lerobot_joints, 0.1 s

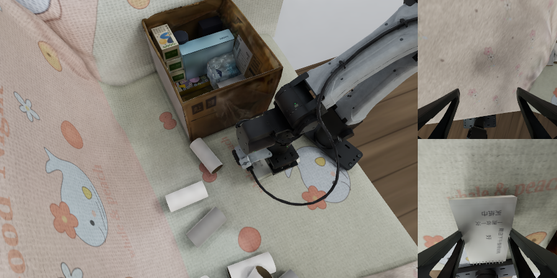R joints -20 75 39 -53 -1 -1, 177 -373 29, 2 0 -100, -32 -95 -1, 70. L joints -17 77 98 -84 -7 -14, 272 249 304, 47 -1 -88, -2 -100 0, 98. Camera 474 -280 671, -31 -33 -89, -74 67 1
{"right_j1.pos": -20.2, "right_j2.pos": 74.5, "right_j3.pos": 38.6, "right_j4.pos": -52.9, "right_j5.pos": -0.7, "right_j6.pos": -1.3, "right_grip.pos": 72, "left_j1.pos": -17.0, "left_j2.pos": 76.9, "left_j3.pos": 98.1, "left_j4.pos": -83.9, "left_j5.pos": -7.3, "left_j6.pos": -14.0, "left_grip.pos": 100}

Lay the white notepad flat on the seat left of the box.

{"right_j1.pos": -20.6, "right_j2.pos": 75.9, "right_j3.pos": 36.3, "right_j4.pos": -49.5, "right_j5.pos": -0.2, "right_j6.pos": -2.5, "right_grip.pos": 68, "left_j1.pos": -17.0, "left_j2.pos": 76.9, "left_j3.pos": 98.1, "left_j4.pos": -83.9, "left_j5.pos": -7.3, "left_j6.pos": -14.0, "left_grip.pos": 100}
